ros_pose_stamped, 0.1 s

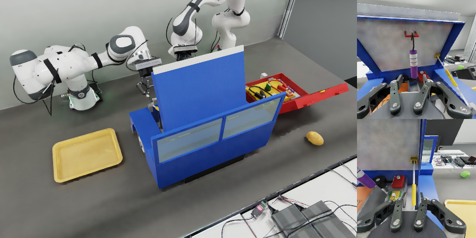R 475 -193 306, 75 1 -66, 1 -100 0, 42. L 462 2 331, 96 -20 -21, -21 -98 1, 62. Camera 1335 -459 1077, -64 29 -71, 41 91 0
right_pose: {position: {x: 0.4750, y: -0.1925, z: 0.3063}, orientation: {x: -0.910, y: -0.005, z: -0.414, w: 0.001}}
right_gripper: {position: 0.0418}
left_pose: {position: {x: 0.4622, y: 0.0023, z: 0.3309}, orientation: {x: 0.774, y: -0.079, z: 0.624, w: 0.069}}
left_gripper: {position: 0.0621}

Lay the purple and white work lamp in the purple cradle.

right_gripper: {position: 0.0422}
left_pose: {position: {x: 0.4716, y: 0.0006, z: 0.3311}, orientation: {x: 0.774, y: -0.080, z: 0.625, w: 0.068}}
left_gripper: {position: 0.0618}
